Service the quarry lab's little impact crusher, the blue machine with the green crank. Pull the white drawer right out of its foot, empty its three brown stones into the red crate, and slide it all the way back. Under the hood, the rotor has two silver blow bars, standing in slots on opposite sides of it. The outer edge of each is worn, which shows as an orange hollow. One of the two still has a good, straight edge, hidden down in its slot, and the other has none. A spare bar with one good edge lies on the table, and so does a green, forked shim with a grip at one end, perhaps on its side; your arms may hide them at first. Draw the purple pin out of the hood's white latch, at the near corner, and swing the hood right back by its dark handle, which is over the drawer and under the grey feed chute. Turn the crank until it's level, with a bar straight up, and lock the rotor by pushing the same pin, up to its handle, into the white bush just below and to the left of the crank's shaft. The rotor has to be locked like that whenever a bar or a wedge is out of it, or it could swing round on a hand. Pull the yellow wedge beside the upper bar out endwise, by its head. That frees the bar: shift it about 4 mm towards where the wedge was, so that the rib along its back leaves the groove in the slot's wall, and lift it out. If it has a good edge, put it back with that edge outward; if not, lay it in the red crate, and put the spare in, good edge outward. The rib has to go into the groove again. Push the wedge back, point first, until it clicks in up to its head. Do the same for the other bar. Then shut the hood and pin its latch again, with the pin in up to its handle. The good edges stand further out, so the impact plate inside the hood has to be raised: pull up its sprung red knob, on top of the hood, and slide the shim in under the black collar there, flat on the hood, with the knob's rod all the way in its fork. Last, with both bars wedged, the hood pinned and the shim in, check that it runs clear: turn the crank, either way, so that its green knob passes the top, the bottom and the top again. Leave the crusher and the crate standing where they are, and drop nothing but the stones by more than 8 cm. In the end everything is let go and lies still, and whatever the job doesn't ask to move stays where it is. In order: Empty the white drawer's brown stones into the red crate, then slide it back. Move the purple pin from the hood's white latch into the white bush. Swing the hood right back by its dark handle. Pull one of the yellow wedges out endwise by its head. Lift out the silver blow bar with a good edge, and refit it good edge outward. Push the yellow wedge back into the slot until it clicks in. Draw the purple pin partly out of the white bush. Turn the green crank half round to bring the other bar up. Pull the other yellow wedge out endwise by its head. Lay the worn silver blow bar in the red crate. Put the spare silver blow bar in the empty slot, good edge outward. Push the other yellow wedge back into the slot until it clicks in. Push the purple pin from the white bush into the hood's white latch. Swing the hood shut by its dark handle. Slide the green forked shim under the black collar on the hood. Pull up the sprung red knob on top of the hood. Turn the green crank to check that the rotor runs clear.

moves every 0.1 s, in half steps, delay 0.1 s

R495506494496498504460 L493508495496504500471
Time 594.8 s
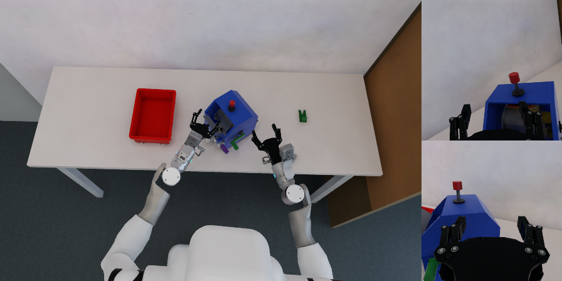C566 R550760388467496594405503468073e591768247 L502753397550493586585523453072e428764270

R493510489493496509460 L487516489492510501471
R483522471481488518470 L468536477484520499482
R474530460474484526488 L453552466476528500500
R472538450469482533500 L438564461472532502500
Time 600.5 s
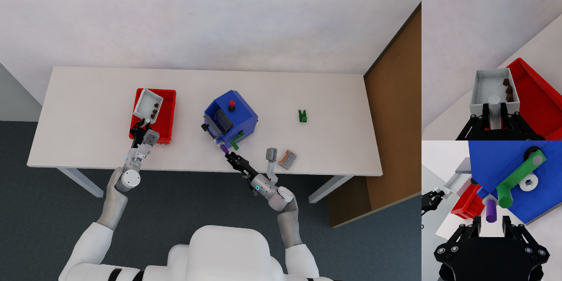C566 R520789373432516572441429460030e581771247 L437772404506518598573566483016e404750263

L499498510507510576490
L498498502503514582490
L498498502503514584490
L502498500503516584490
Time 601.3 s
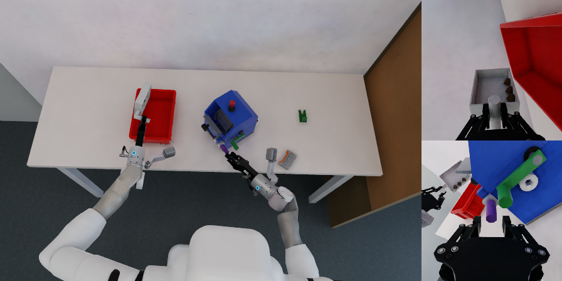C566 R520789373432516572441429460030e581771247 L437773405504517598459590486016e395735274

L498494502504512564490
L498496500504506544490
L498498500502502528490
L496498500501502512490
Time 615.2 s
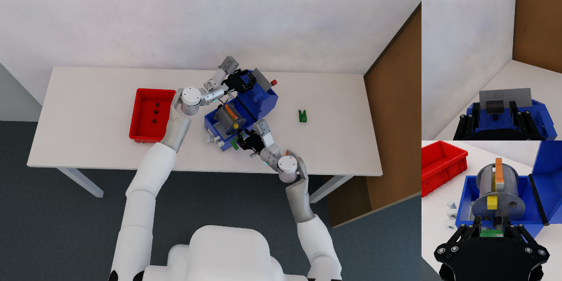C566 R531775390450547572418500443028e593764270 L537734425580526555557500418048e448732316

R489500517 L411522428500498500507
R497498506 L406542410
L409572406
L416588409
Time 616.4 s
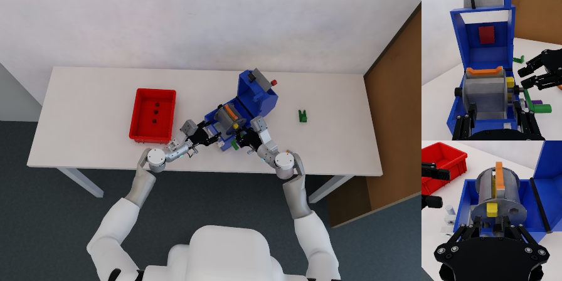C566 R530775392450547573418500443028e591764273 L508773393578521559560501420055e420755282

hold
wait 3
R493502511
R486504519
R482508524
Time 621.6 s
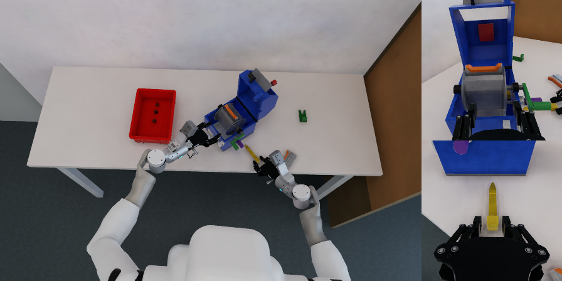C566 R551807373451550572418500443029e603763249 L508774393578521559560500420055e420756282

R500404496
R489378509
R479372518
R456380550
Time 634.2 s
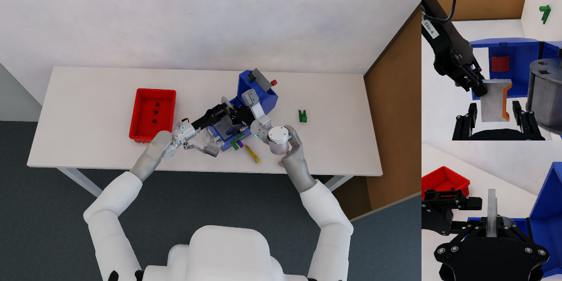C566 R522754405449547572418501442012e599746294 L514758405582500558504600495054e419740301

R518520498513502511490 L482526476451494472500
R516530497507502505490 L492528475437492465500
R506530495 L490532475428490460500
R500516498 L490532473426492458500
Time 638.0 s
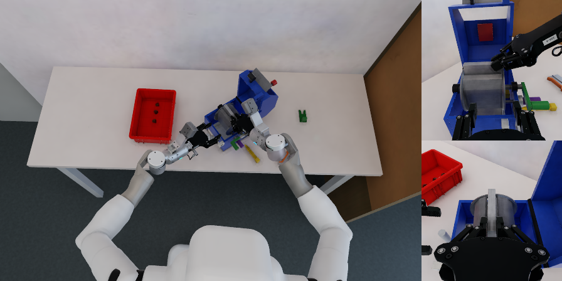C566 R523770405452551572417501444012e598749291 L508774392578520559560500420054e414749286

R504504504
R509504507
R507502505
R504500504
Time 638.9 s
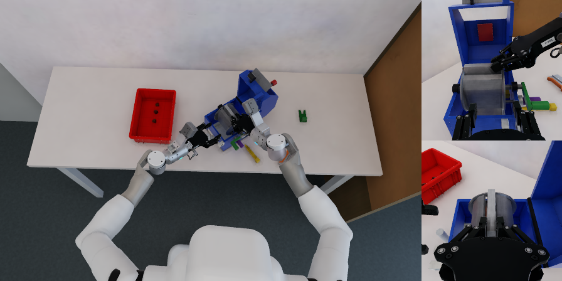C566 R524770405452550572417501444026e599749291 L508774392578520559560500420054e414749286

hold
R507492489
R514484479
R536480451
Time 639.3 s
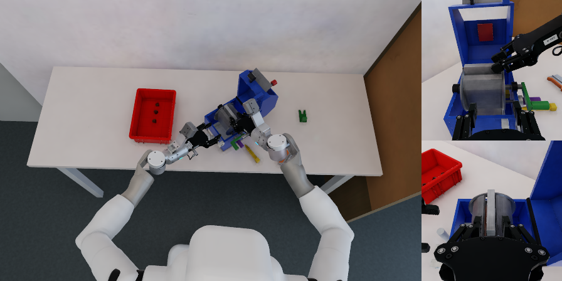C566 R525769404452550572417501444028e602749288 L508774392578520559560500420054e414749286

R552480429
R567512414
R572544405
R577566397
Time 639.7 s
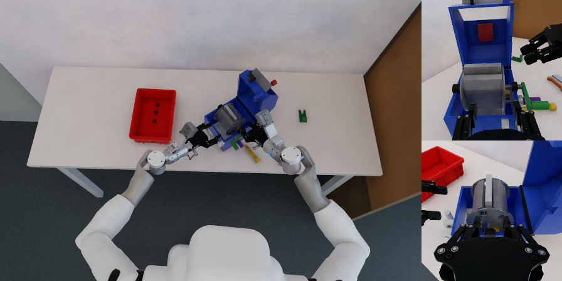C566 R538769388452550572417502444028e613748275 L508774392578520559560500420054e414749286

R577568397
R561582420
R547598442
R527612469
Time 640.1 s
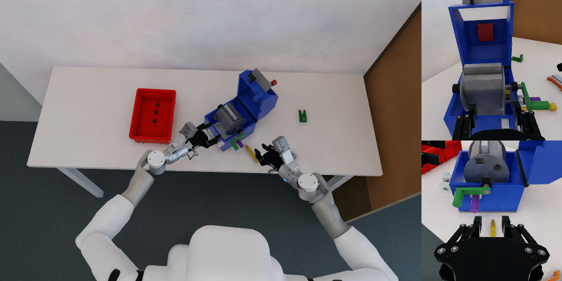C566 R550783373451549573417502444028e623745258 L508774392578520559560500420054e414749286

R515624489496498500500
R504594496
R504562498
R500526500e488514495
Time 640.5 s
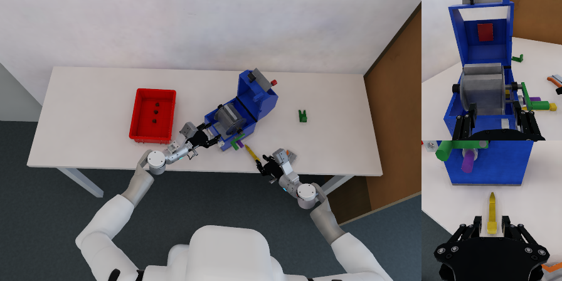C566 R553801372451550572418501443028e621748255 L508774392578520559560500420054e414749286

R500512498e492510495
hold
R502504498
R500504498
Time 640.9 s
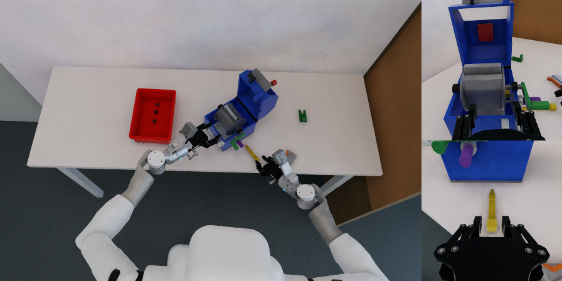C566 R552802372451550571418501443028e619750255 L508774392578520559560500420054e414749286

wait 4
R497516506
R491528513500504500500
R489532513
R491530509
R499518506
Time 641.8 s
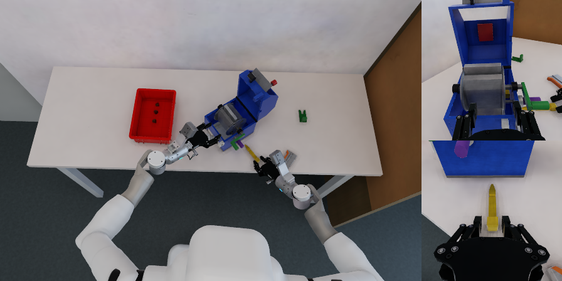C566 R551808373452550572417501444028e617752256 L508774392578520559560500420054e414749286

R498504502
R498498502500500500471
R498498502500500500471
R498498500500500500483
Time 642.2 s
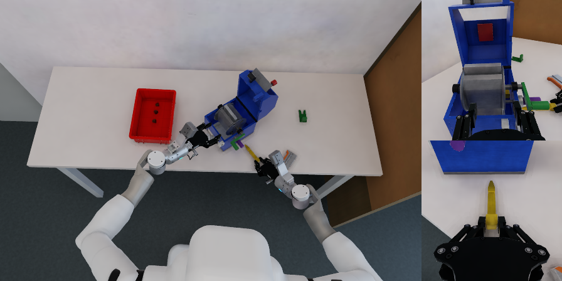C566 R551810374452550572417500444015e616753257 L508774392578520559560500420054e414749286

R498498500500500500485
R498484500500500500485
R498468500500500500485
R500430496
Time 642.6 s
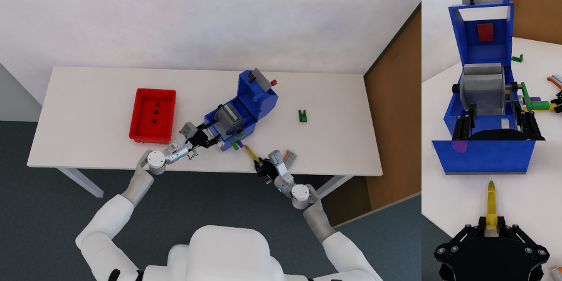C566 R550807373452551571417500444015e617751257 L508774392578520559560500420054e414749286

R497402492504500502490
R483380485508498501490
R470378479508498499490
R469400487506496499490
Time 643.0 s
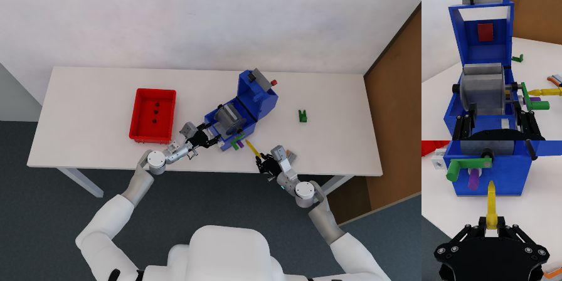C566 R548786371452549573417502444015e621748256 L508774392578520559560500420054e414749286

R472426496506498501490
R470458527
R458478548
R466492547
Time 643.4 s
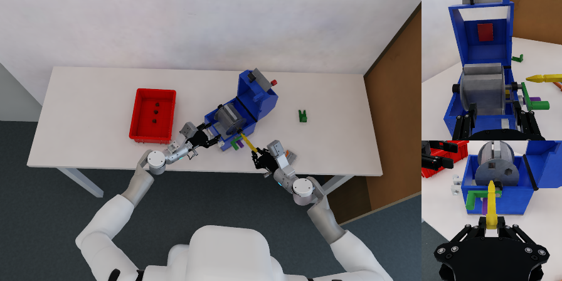C566 R543777373451547574417503444015e621748258 L508774392578520559560500420054e414749286

R475494538
R488498521
R493496507
hold
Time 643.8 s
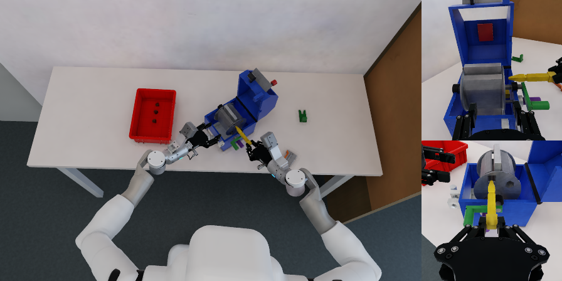C566 R539776379452547574417503444015e616751265 L508774392578520559560500420054e414749286

hold
R495500507
R489500513
R486500519
R482500524
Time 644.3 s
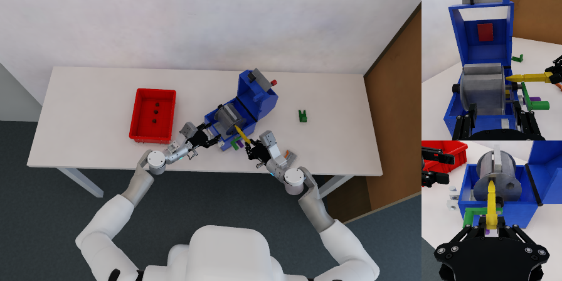C566 R537777381452547574417503444015e614752267 L508774392578520559560500420054e414749286

R480498528
R480498528
R475498534
R471500541
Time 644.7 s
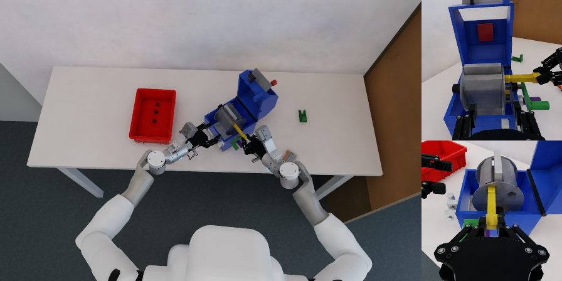C566 R533777387452547574417503444015e609753273 L508774392578520559560500420054e414749286

R470498543
R470498543
R477498532
R484498520
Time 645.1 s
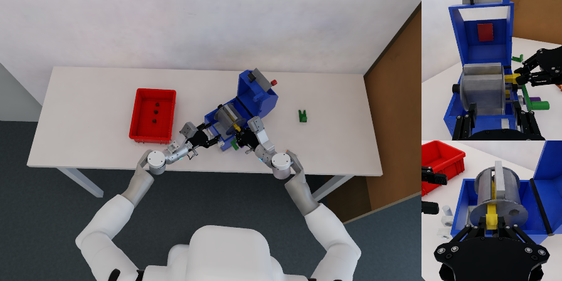C566 R528777395452547574417503444015e604754279 L508774392578520559560500420054e414749286

R489500513
R489500513
R493498509
R496498504
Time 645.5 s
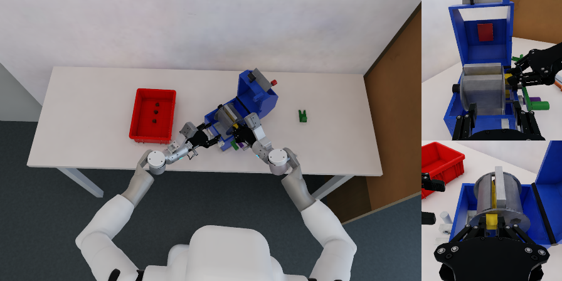C566 R526777397451547574417503444015e602754282 L508774392578520559560500420054e414749286

hold
hold
R498498502500500500515
R498498502500500500515
R498498500500500500512
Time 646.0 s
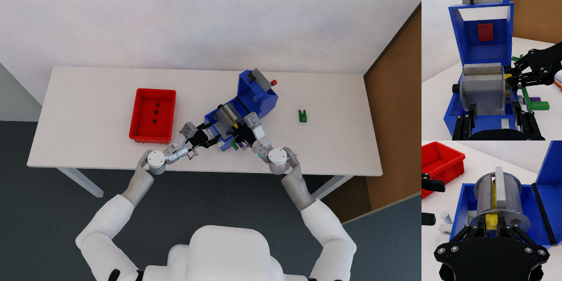C566 R526777397452547574417503444026e602754282 L508774392578520559560500420054e414749286

hold
R507498487 L502500496494498499475
R516496475 L503500494488494495475
R534500451506500499500 L507502485473488484484
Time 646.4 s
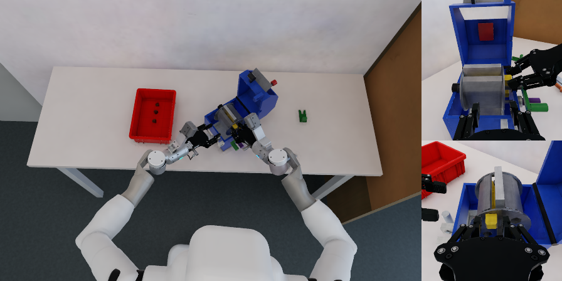C566 R527776395451547574418503443028e605753279 L508774392578521559562496421033e414750285

R546504432510498497500 L512508479458482478500
R544520428529496489500 L519508470445476471500
R534526435547494484500 L521506466437472465500
R520544434543492484500 L523506464433472464500
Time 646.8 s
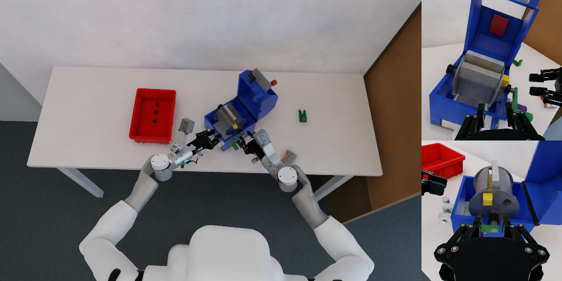C566 R535776384452532582420522445028e613753266 L511776387572530563569454443030e418755280

R517544442537492487500 L521506466431472464500
R507558469521496492500 L521504466433470464500
R499572494508500495500 L521504466432468462500
R489552513 L521504468437472465500
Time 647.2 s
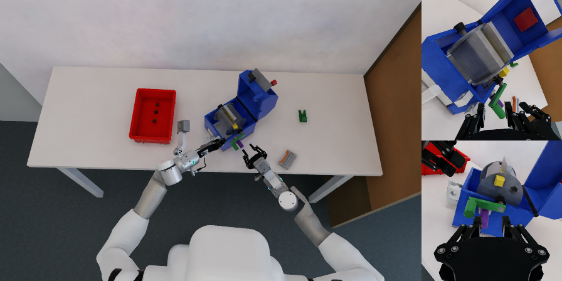C566 R537786377451519585424538448028e616753259 L515777381568543559558419493030e429763274

R486534521 L518504472443476469500
R489510515 L527512484460482477500
R496502504 L535526491475488486500
L534530493487494493500
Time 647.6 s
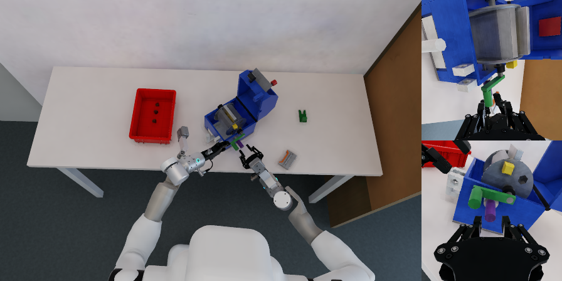C566 R535791379452520585423538448028e612756260 L519779377568549555543413524030e440767271

L530528495494498499500
L516518499
L506506499
hold
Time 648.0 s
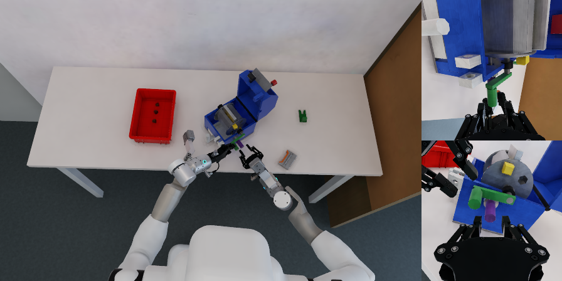C566 R535790380451519585423538448028e612756261 L524783377568550553541414529030e444768271

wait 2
R491502511
R484504522
R478504528
R481504530
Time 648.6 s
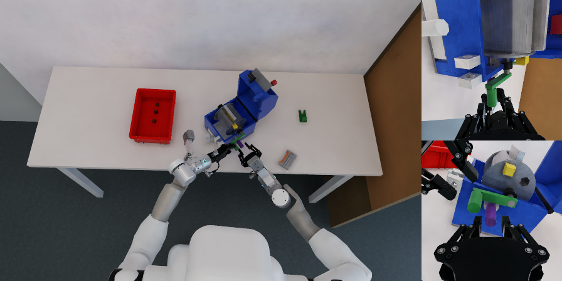C566 R533791383451519585423538448028e610757263 L524783377568550553541414529030e444768271

R487502517 Le484496505
R497500506 Le484496505
R500502500500500500471
R500500500500500500471
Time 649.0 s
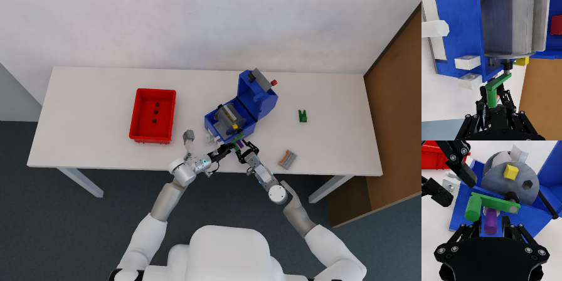C566 R531791385451519585423538448017e608758265 L524783377568550554542414529030e443767272

R498500500500500500483 L509510507
R498500500500500500485 L520518516
R503500494500500500485 L524524520
R509500485500500500485 L526522520e504492526
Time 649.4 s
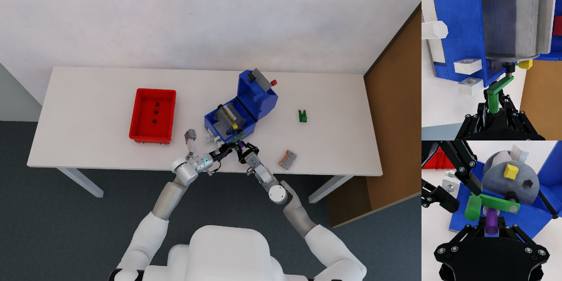C566 R532791385451519585424538448015e608757264 L527786379568550554541414528030e444767274

R518500472 L515514511e494492519
R523500464 L504506504
R519500468 L500502500500500500469
R514500477 L500500500500500500469
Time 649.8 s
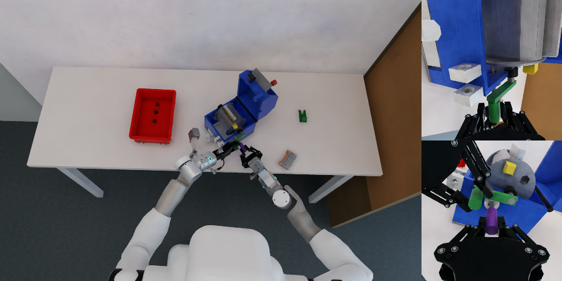C566 R535791379451519585424538448016e612756261 L529788381568550554541414529017e444766277

R507502487 L500500500500500500482
R504502496 L500500500500500500483
L500492498500500500483
L498482498500500500483
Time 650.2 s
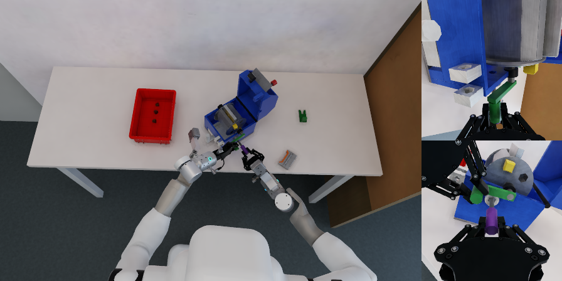C566 R536791378451519585424538448016e613755259 L529787381568550554541414529017e444766277

L502464502e491494513
L506452503e492492521
L517448511
L524450516
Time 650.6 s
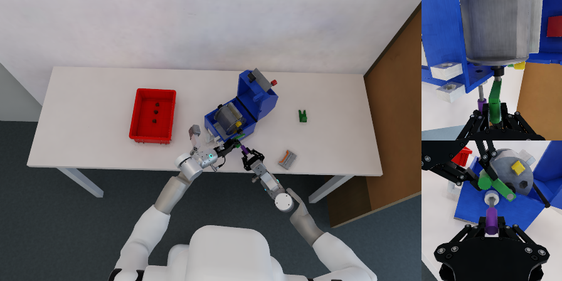C566 R536791378451519585424538448016e613755259 L530780382567551553542414529017e444765281

L536454525
L543462530
L547476532e520478546
L547488534e516474547
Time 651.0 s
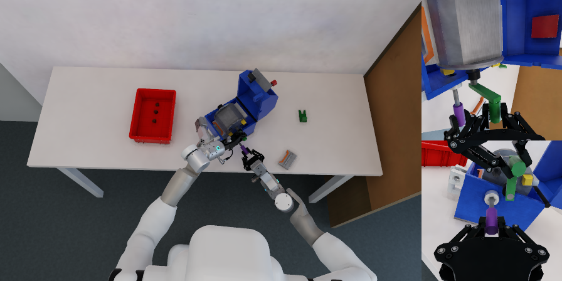C566 R536791378451519585424538448016e613755259 L538773387568551553541414529017e449762288

L547502532
L547512532
L541524529
L537532527e513478531
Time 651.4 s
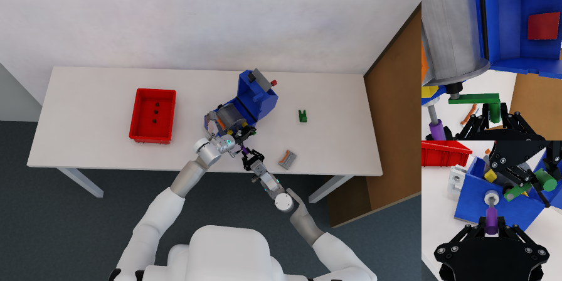C566 R536791378451519585424538448016e613755259 L547776393568551553542414529017e454758295

L526542520e502482526
L517546513
L509536507
L502526504
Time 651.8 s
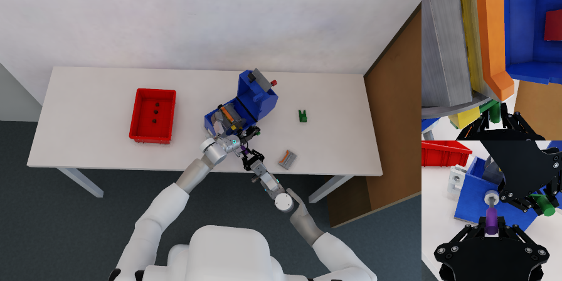C566 R536791378451519585424538448016e613755259 L551785396568550553542414529017e455755298

L500510502e491494507
Le491494507
L500498502502500500514
L500498502502500500513
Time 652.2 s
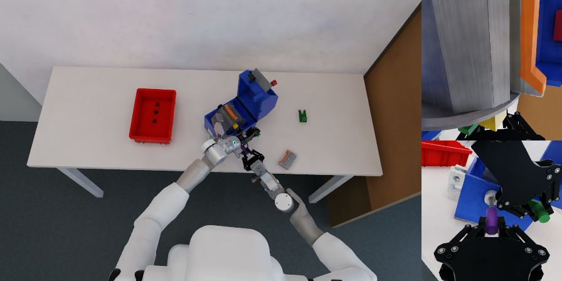C566 R536791378451519585424538448016e613755259 L551787396568550553542414529017e455755298

L500498500500500500511
hold
hold
hold
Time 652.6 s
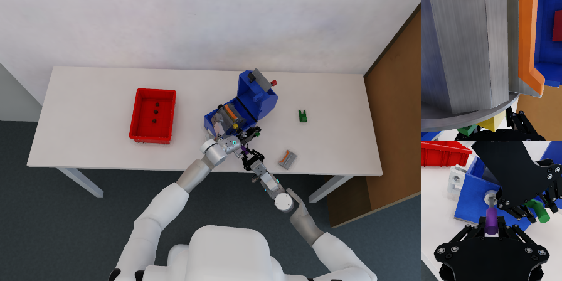C566 R536791378451519585424538448016e613755259 L551786396568550554541414529028e453755298

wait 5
L491494493
L483486485
R493500509 L459474469502502500500
R487500517 L442462457504504502500
R484500524 L421454451515510513500e405504472
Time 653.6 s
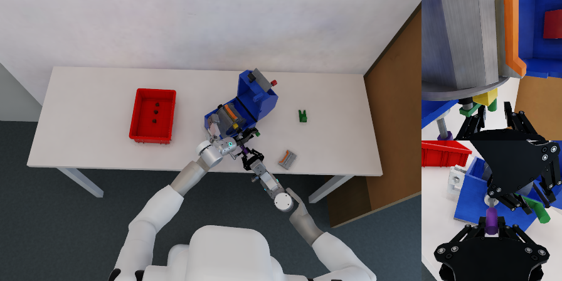C566 R535791379451519585423537448016e612756260 L543780391568550553543414527028e445756295

R482500526 L415450445526518520500e393492473
R484500524 L420462461538524525527
R486498519 L430476476547526528527
R487498517 L440494497557526529516
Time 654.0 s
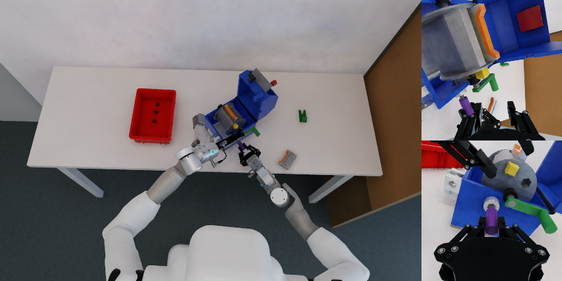C566 R532792383451519585423537448016e609757264 L527771384568547556559419496052e427754291

R489498515 L449506513563528531500
R493498509 L453520516563530535500
R496500504 L452518522567530534500
R496498502500498500515 L452516524567530532500
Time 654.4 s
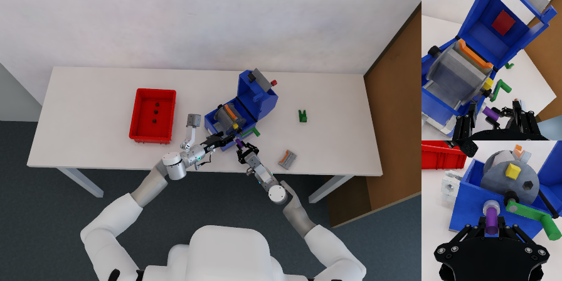C566 R531792385451519585423537448016e607758265 L518771388572532561568449447054e415747289

R498498502500500500515 L452518522563528533500
R498498500502500500512 L458514522555522529500
R496496500 L464512519546520524500
R501496488 L475510512529514515500
